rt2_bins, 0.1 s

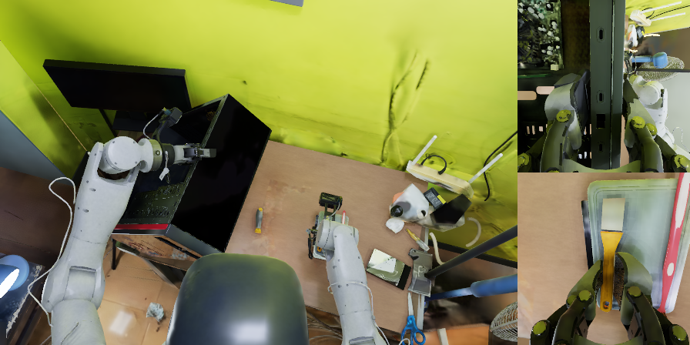R 483 -218 62, 34 2 -94, -12 -99 -7, 11. L 567 142 390, 39 -74 -54, -14 -63 76, 28. Camera 70 -29 1368, 42 3 -91, 9 -100 1

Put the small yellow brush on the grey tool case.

0 128 128 128 128 128 128 255 128 128 128 128 128 128 255
